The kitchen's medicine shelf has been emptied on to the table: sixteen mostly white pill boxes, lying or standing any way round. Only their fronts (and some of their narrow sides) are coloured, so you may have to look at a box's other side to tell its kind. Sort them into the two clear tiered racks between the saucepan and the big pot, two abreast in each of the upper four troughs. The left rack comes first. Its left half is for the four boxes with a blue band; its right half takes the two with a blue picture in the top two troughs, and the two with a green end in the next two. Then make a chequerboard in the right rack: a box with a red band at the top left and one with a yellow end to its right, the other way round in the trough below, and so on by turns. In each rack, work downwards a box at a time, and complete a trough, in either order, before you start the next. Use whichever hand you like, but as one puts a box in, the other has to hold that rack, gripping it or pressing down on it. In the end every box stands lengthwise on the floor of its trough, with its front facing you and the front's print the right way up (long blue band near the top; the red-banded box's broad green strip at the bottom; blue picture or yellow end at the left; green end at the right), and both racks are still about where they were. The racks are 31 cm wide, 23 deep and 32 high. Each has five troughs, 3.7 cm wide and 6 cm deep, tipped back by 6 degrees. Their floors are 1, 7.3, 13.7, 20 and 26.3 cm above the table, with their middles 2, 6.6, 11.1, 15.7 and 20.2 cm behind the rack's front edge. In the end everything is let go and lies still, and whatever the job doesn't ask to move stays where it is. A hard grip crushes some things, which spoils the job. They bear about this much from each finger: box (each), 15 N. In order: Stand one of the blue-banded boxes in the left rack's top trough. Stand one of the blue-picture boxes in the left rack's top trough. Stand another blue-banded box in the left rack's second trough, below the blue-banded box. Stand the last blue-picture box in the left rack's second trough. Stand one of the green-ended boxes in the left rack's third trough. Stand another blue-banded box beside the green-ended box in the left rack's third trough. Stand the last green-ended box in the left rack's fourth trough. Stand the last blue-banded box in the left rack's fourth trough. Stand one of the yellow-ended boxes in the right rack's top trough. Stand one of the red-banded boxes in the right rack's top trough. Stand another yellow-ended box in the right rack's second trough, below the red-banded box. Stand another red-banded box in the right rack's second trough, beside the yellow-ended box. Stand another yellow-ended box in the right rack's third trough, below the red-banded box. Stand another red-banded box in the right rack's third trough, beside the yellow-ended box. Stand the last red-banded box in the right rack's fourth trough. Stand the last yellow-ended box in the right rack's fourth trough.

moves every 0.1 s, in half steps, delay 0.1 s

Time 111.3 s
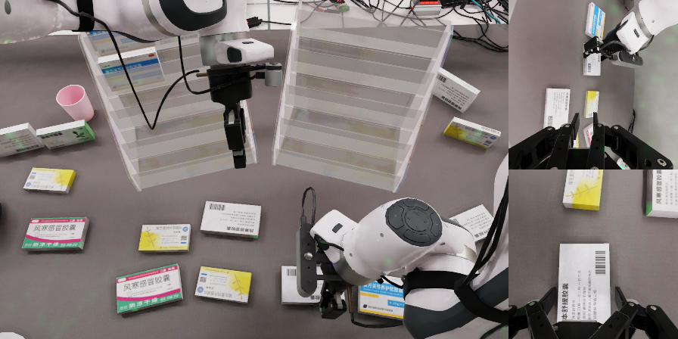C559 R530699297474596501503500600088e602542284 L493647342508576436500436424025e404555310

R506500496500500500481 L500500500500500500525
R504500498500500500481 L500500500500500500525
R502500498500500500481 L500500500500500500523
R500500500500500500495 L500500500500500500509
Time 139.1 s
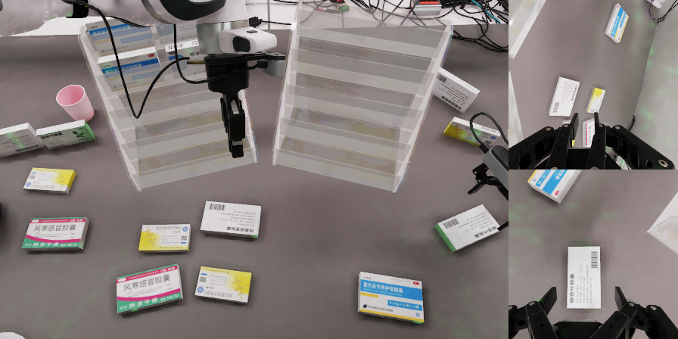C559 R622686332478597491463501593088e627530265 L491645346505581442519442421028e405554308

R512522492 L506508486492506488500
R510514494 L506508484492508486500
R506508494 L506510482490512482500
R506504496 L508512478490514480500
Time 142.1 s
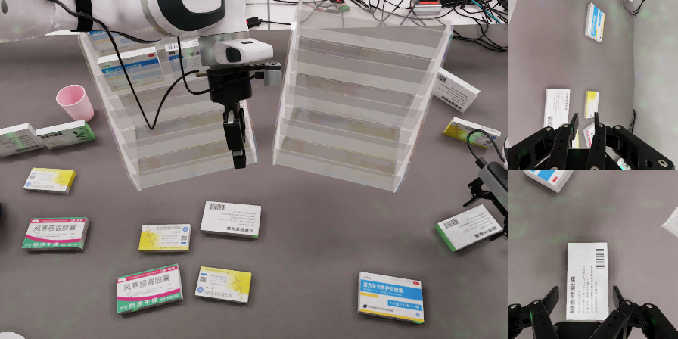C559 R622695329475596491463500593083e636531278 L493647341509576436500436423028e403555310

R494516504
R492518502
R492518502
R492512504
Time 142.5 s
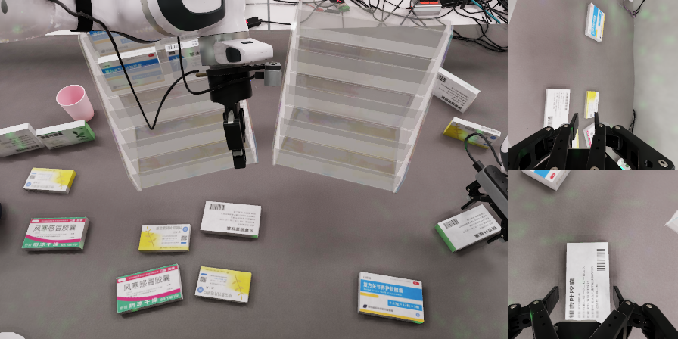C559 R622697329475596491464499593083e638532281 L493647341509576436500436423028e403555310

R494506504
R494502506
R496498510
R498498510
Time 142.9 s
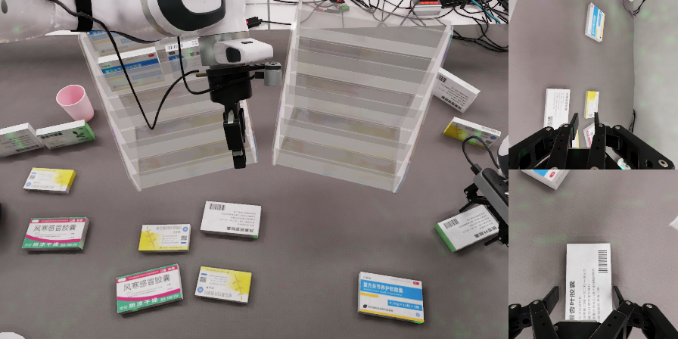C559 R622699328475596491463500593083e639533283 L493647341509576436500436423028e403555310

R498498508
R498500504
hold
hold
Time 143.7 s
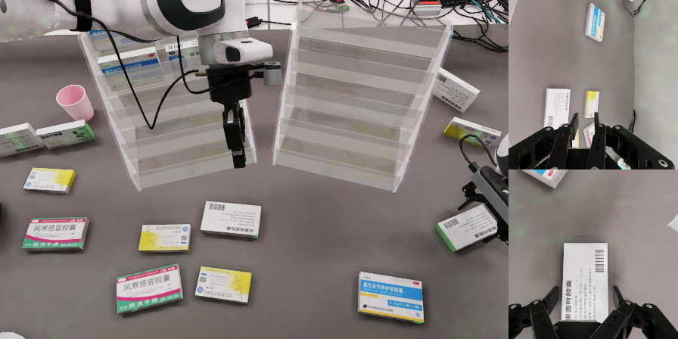C559 R621699330476597490462500593083e640533283 L493647342509576436500436423028e403555310

hold
R500498500500500500485
R500498500500500500485
R500498498500500500486
R500498498
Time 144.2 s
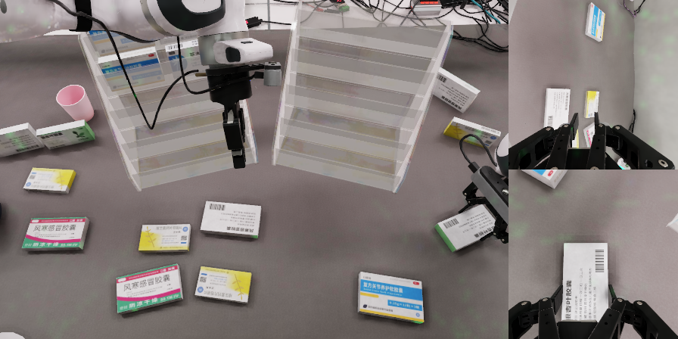C559 R621699330476597490462500593068e640533283 L493647341508576436500436423028e403555310

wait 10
R500498500500500500506
R500498500500500500506
R500498500500500500506
hold
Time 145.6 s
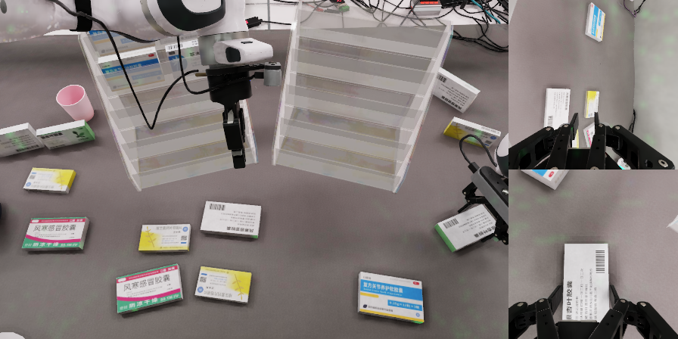C559 R621699329475596490462500593075e640533283 L493647341508576436500436423028e403555310

hold
hold
hold
hold
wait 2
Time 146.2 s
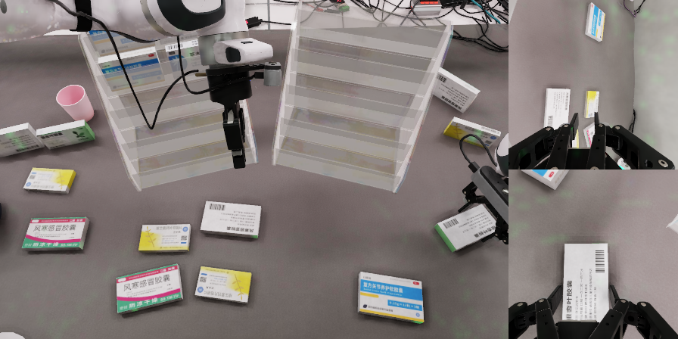C559 R621698329476596490462500593075e639533283 L493647341508576436500436423028e403555310

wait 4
R500502500500500500493
R500502500500500500493
R500502500500500500493
hold
hold
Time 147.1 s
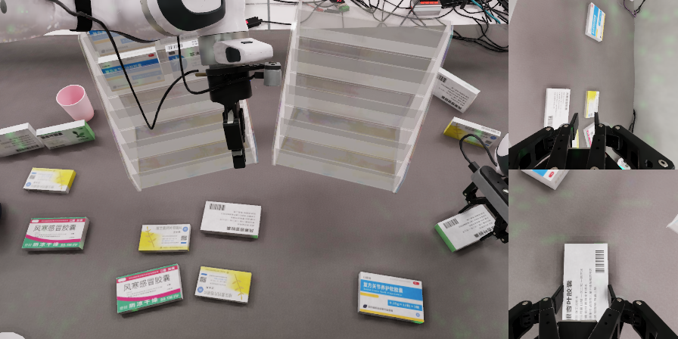C559 R621698329476596490462500593067e639533283 L493647341508576436500436423028e403555310

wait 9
R500502500500500500506
R500502500500500500506
R500502500500500500506
hold
hold
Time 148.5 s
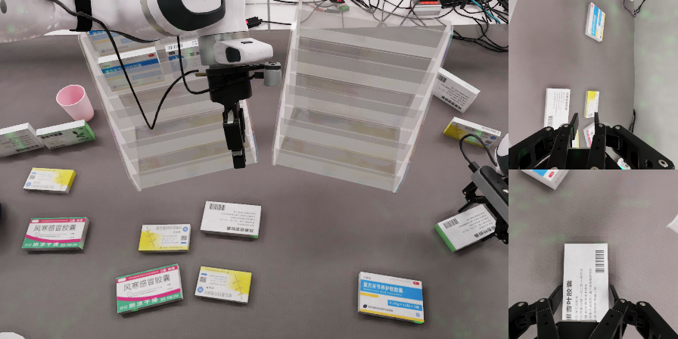C559 R621698329476596490462500593073e639533283 L493647341508576436500436423028e403555310

hold
hold
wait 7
R502500500500500500493
R502498500500500500493
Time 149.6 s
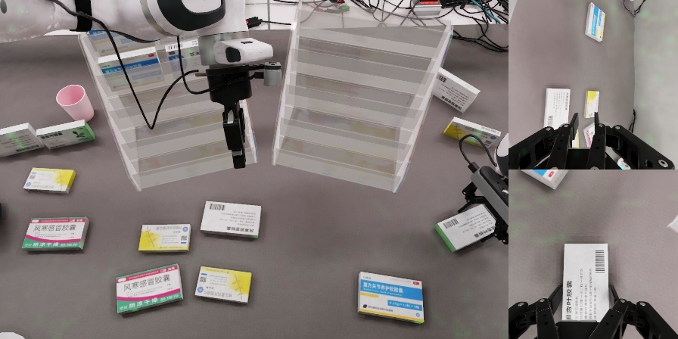C559 R621699329476596490462500593073e640533283 L493647341508576436500436423028e403555310

R502498500500500500494
hold
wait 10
R500498500500500500506
R500498500500500500506
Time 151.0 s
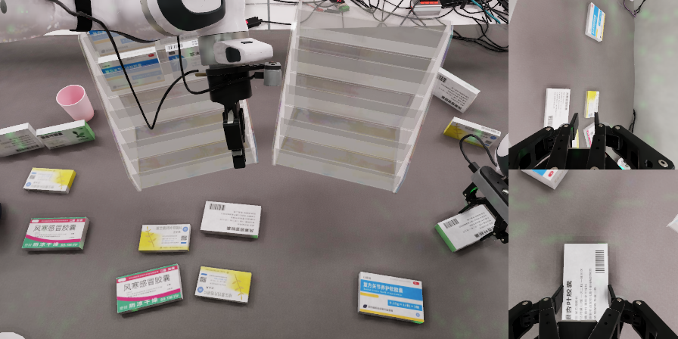C559 R621699329476596490462500593067e640533283 L493647341508576436500436423028e403555310

R500498500500500500506
hold
hold
hold
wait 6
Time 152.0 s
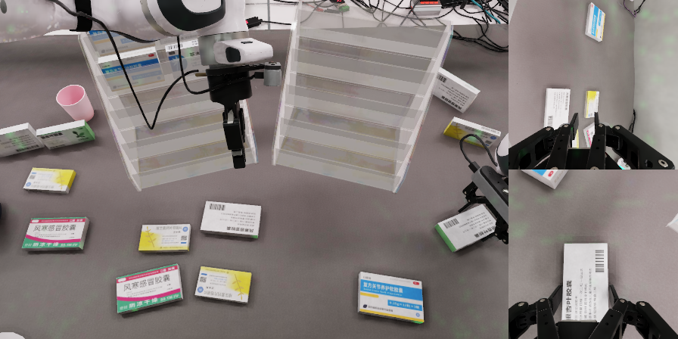C559 R621698330476596490462500593073e639533283 L493647341508576436500436423028e403555310

hold
hold
R500502500500500500494
R500502500500500500494
R500502500500500500494
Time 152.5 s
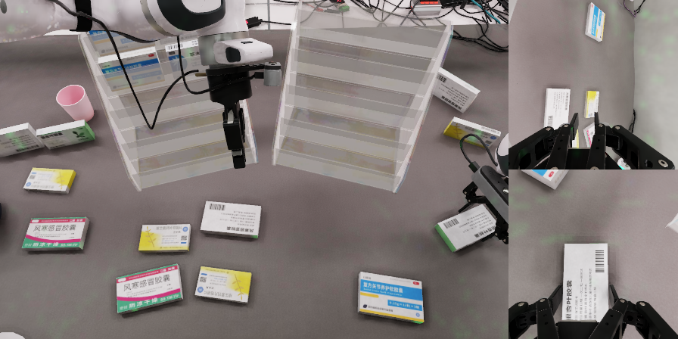C559 R621698329476596490462500593068e639533283 L493647341508576436500436423028e403555310

hold
hold
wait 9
R496478502 L500500500500500500522
R496454504 L500500500500500500522
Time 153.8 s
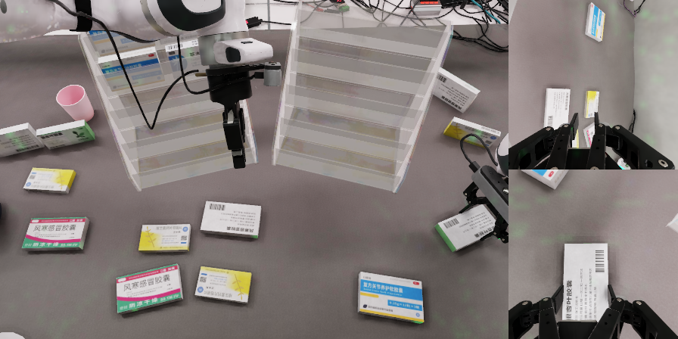C559 R621698329476596490462500593067e638532281 L493647341508576436500436423030e403555310

R476432504 L500500500500500500520
R460414510 L500500500500500500506
R454416510506498496500
R440426506506498494500
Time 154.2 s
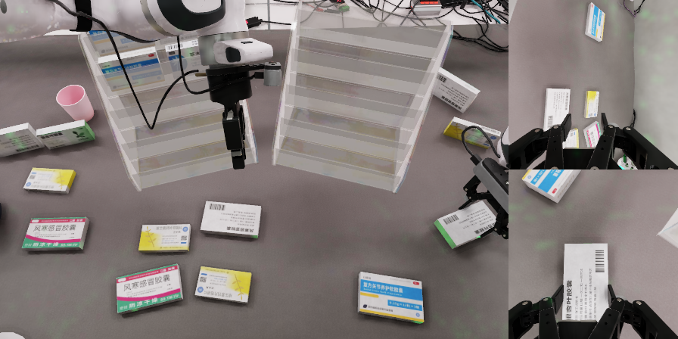C559 R617690330473596489462501593067e632531273 L493647341508576436500436423050e403555310

R428436502504500494500
R418448496
R410456496
R406460500
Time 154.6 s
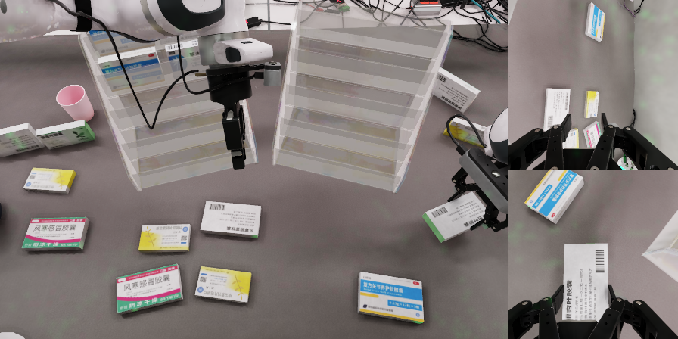C559 R606683330476597489461500592067e623530260 L493647341508576436500436423050e403555310

R402464502
R400468502
R396470502
R396472500
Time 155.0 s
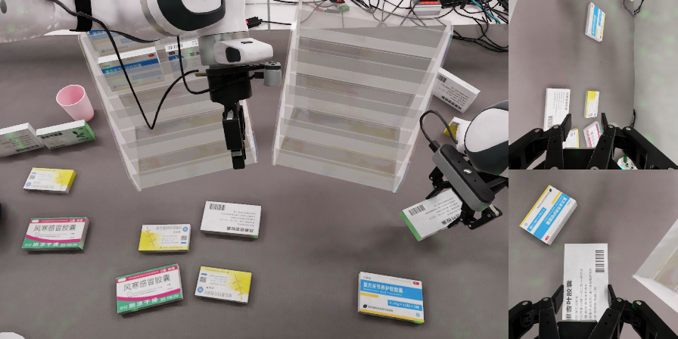C559 R593679330477597490461500592067e621530255 L493647341508576436500436423050e403555310

R394474500
R394476498
R392478498
R390480500
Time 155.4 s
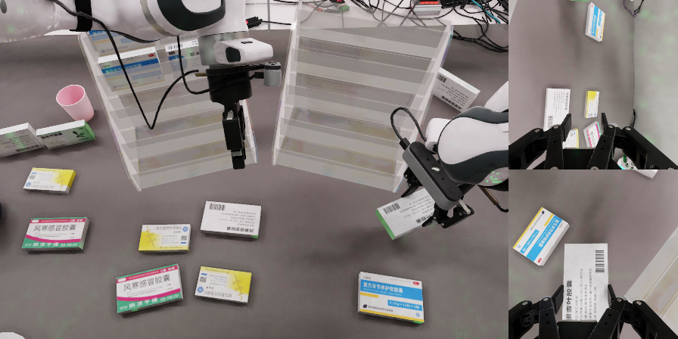C559 R579676329477597491461500592067e619531254 L493647341508576436500436423050e403555310

R390482500
R390484502
R390486504
R388488506
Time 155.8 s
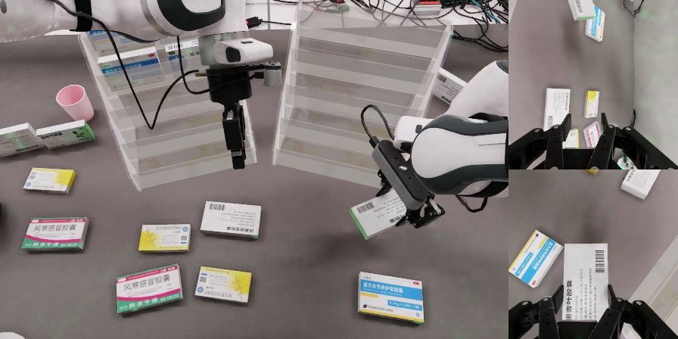C559 R566673328478597491462500592067e619531255 L493647341508576436500436423050e403555310

R386488504
R386486506498502506500
R384486506496502506500
R384484508496502506500
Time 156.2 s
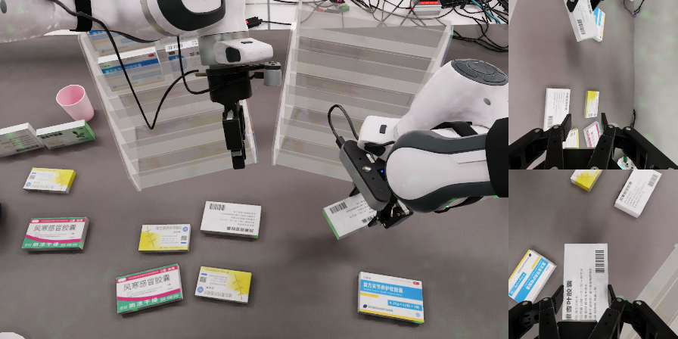C559 R550671328479598492462499592067e621531264 L493647341508576436500436423050e403555310

R382484506496502508500
R380482506500504512500
R380484502504506512500
R390484502520512512500
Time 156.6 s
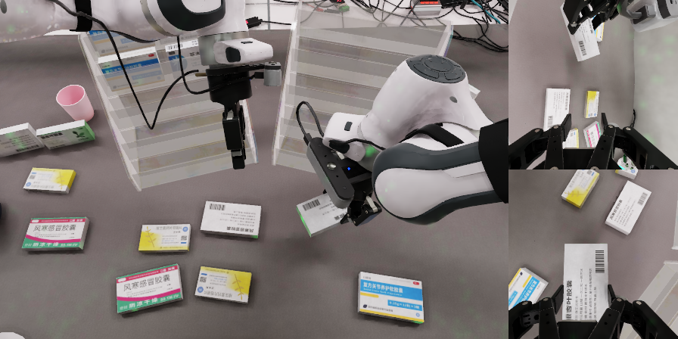C559 R538669329479598494462498593067e623532274 L493647341508576436500436423050e403555310

R398486500532516512500
R406484500542518512500
R420484496540518510500
R438486494532514510500
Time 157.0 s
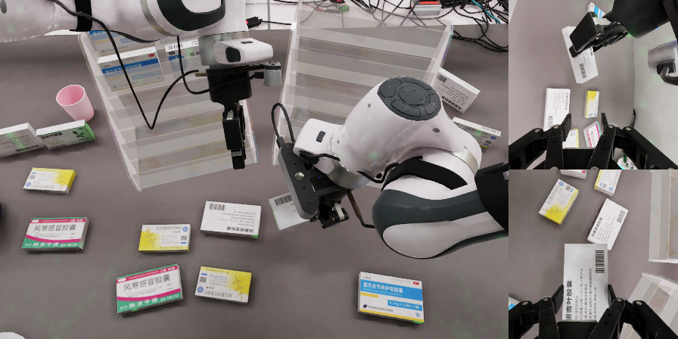C559 R524667330475596512470481593067e621533279 L493647341508576436500436423050e403555310

R442484498530514510500
R450482506524510510500
R442478510528512510500
R448482508522510508500
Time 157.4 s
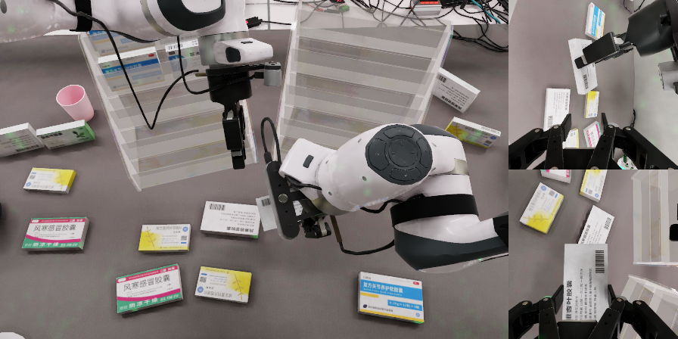C559 R517666329474591531478463590067e617534278 L493647341508576436500436423050e403555310

R440484508530514508500
R430484510536516510500
R418480512544518512500
R410478514546518514500
